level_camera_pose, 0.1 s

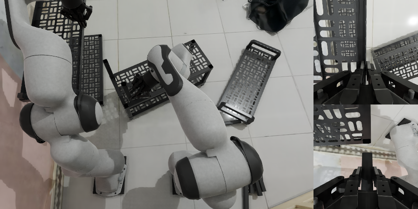R -110 852 369, -72 61 -33, 40 -2 -91, 21. L -313 659 614, 0 100 -1, 100 0 8, 4. Camera 1190, 1 94 35, 100 -1 0
R473713342428561467540498409021 L422665403500600499600500508004

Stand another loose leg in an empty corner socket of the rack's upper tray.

R467716339427557463545499411000 L422665403500600499600500508000
